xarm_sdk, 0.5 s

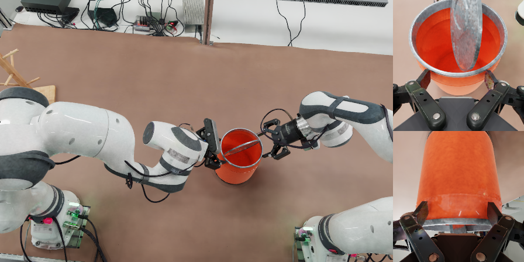R 283 -249 192, -18 68 -71, -97 -25 0, 84. L 243 -102 193, 18 -68 -71, -97 -25 -1, 84. Camera -141 -20 1124, 45 2 -90, 10 -100 2
right.set_servo_cartesian([282.7, -249.1, 191.7, 179.6, 45.0, -75.6])
right.set_gripper_position(850)
left.set_servo_cartesian([242.6, -102.4, 192.6, -179.5, -45.0, -75.6])
left.set_gripper_position(850)

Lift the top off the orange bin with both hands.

right.set_servo_cartesian([281.6, -246.3, 234.6, 179.4, 45.0, -75.8])
left.set_servo_cartesian([245.3, -105.4, 236.1, -179.7, -45.0, -75.4])
